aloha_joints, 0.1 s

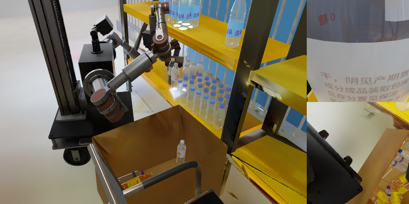R joints 28 97 27 -56 99 115 34, 309 6 777, 9 11 -99, 76 -65 0, 65. L joints -128 -73 83 -75 -99 114 68, 484 284 536, -35 -91 -22, -93 36 -1, 58. Camera 109 -1308 1332, 11 82 -56, 99 -14 0
[-2.237, -1.267, 1.441, -1.307, -1.721, 1.984, 1.194, 0.81, 0.494, 1.692, 0.465, -0.981, 1.723, 2.004, 0.595, 0.91]

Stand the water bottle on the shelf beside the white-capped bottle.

[-2.238, -1.267, 1.442, -1.299, -1.718, 1.983, 1.198, 0.26, 0.494, 1.692, 0.465, -0.981, 1.723, 2.004, 0.595, 0.92]
